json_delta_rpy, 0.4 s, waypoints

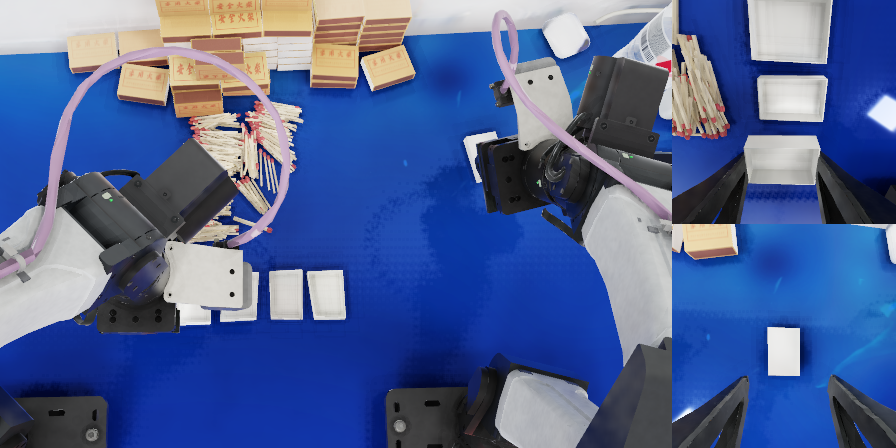R 260 -265 65, 42 10 -90, 24 -97 1, 57. L 136 93 44, 2 -2 -100, -100 0 -2, 48. Camera -2 0 852, 24 -10 -97, -3 -99 10

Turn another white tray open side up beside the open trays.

{"right": {"position": {"x": -6.2, "y": 1.3, "z": -6.0}, "rotation": {"roll": 0.6, "pitch": 1.2, "yaw": -0.5}, "grip": 0.62}, "left": {"position": {"x": -5.2, "y": 5.8, "z": -4.1}, "rotation": {"roll": 1.5, "pitch": 1.5, "yaw": 0.5}, "grip": 0.48}}
